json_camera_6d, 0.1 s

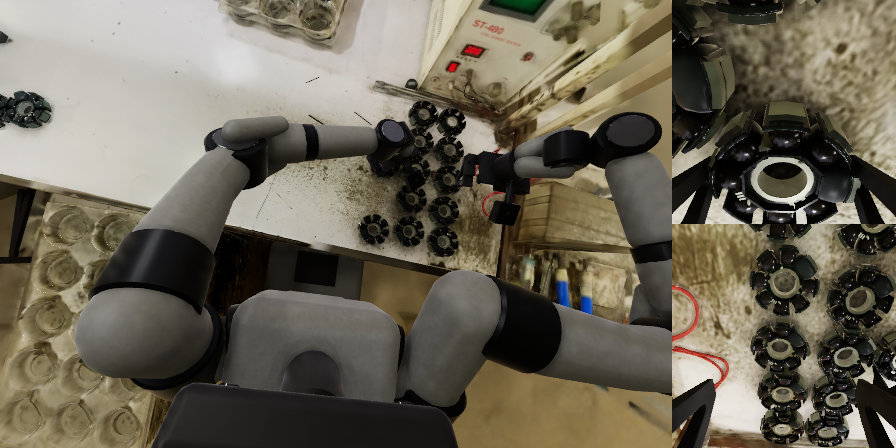R 327 -93 615, -9 14 99, -99 -14 -7, 89. L 145 -172 766, -8 14 99, -86 49 -14, 83. Base. Camera 742, 8 -14 -99
{"right": {"position": [0.327, -0.093, 0.615], "rotation": [-0.130, 0.980, -0.152, -0.988, -0.141, -0.065], "gripper": 0.089}, "left": {"position": [0.145, -0.172, 0.766], "rotation": [0.508, 0.858, -0.081, -0.858, 0.494, -0.144], "gripper": 0.083}, "base": [0.000, 0.000, 0.000]}

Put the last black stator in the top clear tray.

{"right": {"position": [0.326, -0.093, 0.615], "rotation": [-0.129, 0.980, -0.151, -0.988, -0.140, -0.065], "gripper": 0.090}, "left": {"position": [0.145, -0.173, 0.762], "rotation": [0.508, 0.858, -0.081, -0.858, 0.494, -0.144], "gripper": 0.042}, "base": [0.000, 0.000, 0.001]}
